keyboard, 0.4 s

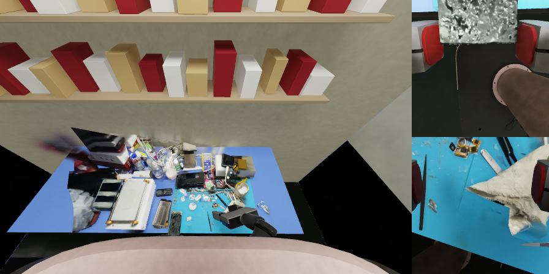R 109 908 220, -21 92 34, 96 12 26, 106. L -184 991 95, 11 95 28, 99 -9 -9, 65. Base. Camera 992, 0 75 66, 100 0 0

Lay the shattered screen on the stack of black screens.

L> r26 x1
